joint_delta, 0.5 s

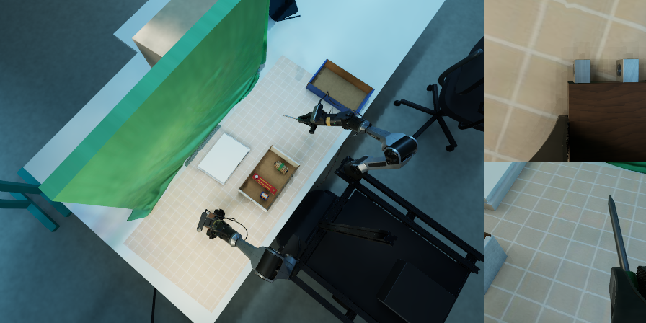R joints -18 83 -37 -92 -32 68, 367 -296 145, 76 30 -57, 37 -93 -1, 11. L joints 6 108 -62 4 30 -14, 391 372 17, 29 10 -95, 34 -94 0, 78. Camera 319 238 1218, 13 -16 -98, -78 -63 0

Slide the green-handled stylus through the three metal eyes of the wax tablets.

R500500500500500500489 L500414523499495506459
